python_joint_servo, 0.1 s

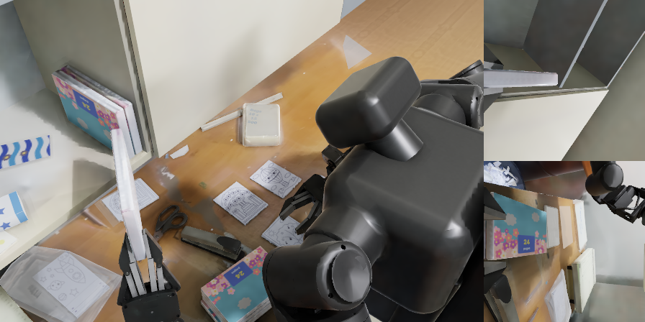R joints 20 -70 35 -142 -25 1 15, 182 -23 141, 19 94 -29, 98 -20 0, 45. L joints 45 20 27 -137 69 -37 -49, 235 339 430, 50 -35 79, -57 -82 0, 18. Camera -114 528 986, 43 -54 -72, -78 -63 0
right.servo_j([0.343, -1.214, 0.604, -2.485, -0.444, 0.021, 0.256])
right.gripper.move(0.045)
left.servo_j([0.781, 0.351, 0.477, -2.393, 1.202, -0.637, -0.848])
left.gripper.move(0.018)

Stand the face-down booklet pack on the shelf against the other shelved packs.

right.gripper.move(0.046)
left.servo_j([0.676, 0.360, 0.479, -2.362, 1.151, -0.664, -0.814])
left.gripper.move(0.000)
